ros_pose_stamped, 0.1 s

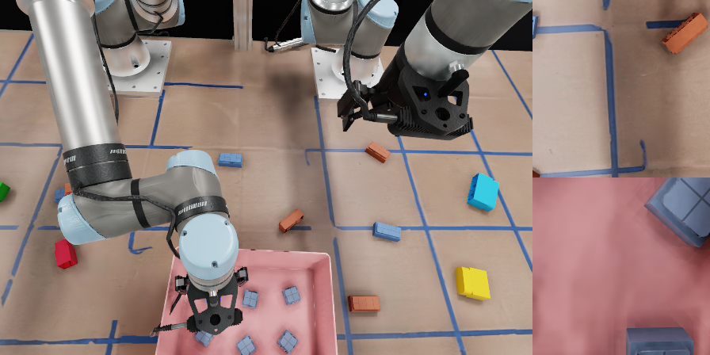R 695 -51 20, 1 -7 -100, 14 -99 7, 62. L 487 230 315, -15 -6 -99, -4 -100 6, 88. Camera 812 19 714, -49 6 -87, 2 100 6
right_pose: {position: {x: 0.6949, y: -0.0514, z: 0.0204}, orientation: {x: 0.997, y: 0.072, z: 0.001, w: 0.037}}
right_gripper: {position: 0.0622}
left_pose: {position: {x: 0.4875, y: 0.2296, z: 0.3146}, orientation: {x: 0.997, y: -0.023, z: -0.074, w: 0.029}}
left_gripper: {position: 0.0876}

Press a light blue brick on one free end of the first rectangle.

right_pose: {position: {x: 0.6945, y: -0.0516, z: 0.0179}, orientation: {x: 0.997, y: 0.072, z: 0.000, w: 0.037}}
right_gripper: {position: 0.0618}
left_pose: {position: {x: 0.4875, y: 0.2296, z: 0.3147}, orientation: {x: 0.997, y: -0.023, z: -0.074, w: 0.029}}
